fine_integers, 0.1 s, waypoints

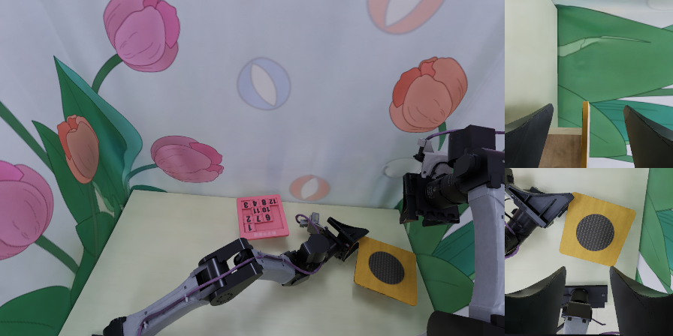R 272 -360 304, 44 0 -90, -4 -100 -1, 49. L 345 -314 86, 66 -75 1, -1 0 100, 78. Camera -103 -6 815, 70 5 -71, 8 -100 1
27220,-36015,30444,-30553,595,-7025,4907,34534,-31366,8635,14901,5597,5671,7815

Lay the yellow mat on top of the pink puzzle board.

27260,-35996,30473,-30624,581,-6954,4972,34539,-31272,8512,15017,5555,5720,3263
